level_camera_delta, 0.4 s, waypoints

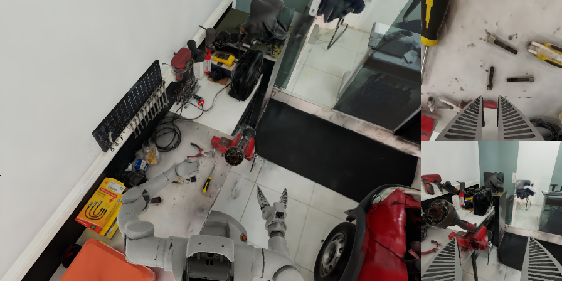R 314 1173 422, 10 35 93, 99 -1 -10, 119. L -94 1498 699, -7 88 46, -98 3 -19, 26. Camera 1562, 2 86 50, 100 -2 0

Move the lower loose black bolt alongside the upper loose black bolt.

R500500500500500500499 L513489458483452485502
